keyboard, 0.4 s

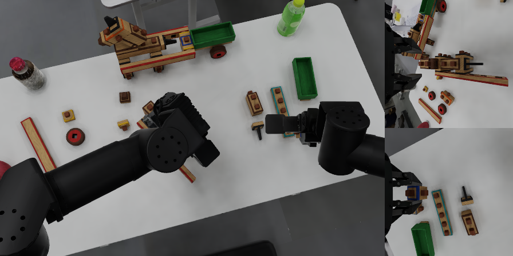R 313 965 268, 8 98 16, 2 -16 99, 31. L -85 842 284, -34 87 36, -73 0 -69, 49. Camera 1045, 0 96 28, 100 0 0

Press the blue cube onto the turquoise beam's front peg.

R> a22 f1 w12 k7 q9 l9 x31
